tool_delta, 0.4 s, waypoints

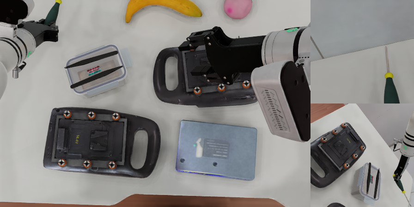R 29 531 223, -71 66 25, -40 -67 62, 43. L -294 716 391, 4 74 67, 97 13 -20, 20. Camera 800, -6 96 27, 100 7 0

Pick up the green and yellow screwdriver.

R523555580497510495499 L535565366461472476480
